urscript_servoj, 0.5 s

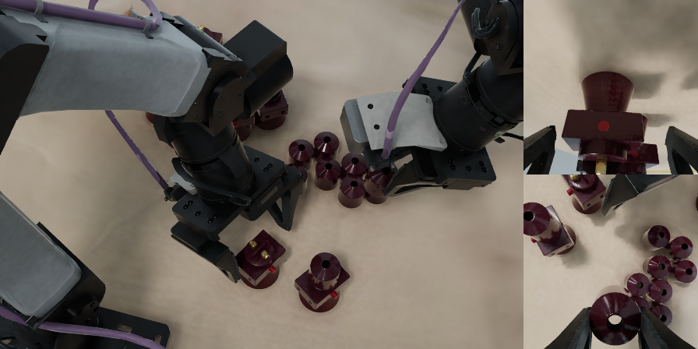R joints 24 91 60 -57 -29 -92, 215 -43 122, -17 45 -87, 90 44 5, 28. L joints -27 85 37 -45 28 -89, 136 71 50, -25 -39 -88, 88 -47 -4, 74. Camera -117 2 711, 45 12 -89, 25 -97 0
servoj([0.4210, 1.5840, 1.0507, -1.0004, -0.5063, -1.6033]) # right
rq_move(174) # right
servoj([-0.4749, 1.4841, 0.6422, -0.7798, 0.4859, -1.5518]) # left
rq_move(45) # left

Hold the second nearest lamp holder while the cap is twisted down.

servoj([0.6755, 1.4608, 0.9378, -0.8274, -0.4715, -1.2693]) # right
rq_move(255) # right
servoj([-0.2809, 1.6686, 0.6490, -0.8167, 0.7746, -1.2147]) # left
rq_move(44) # left
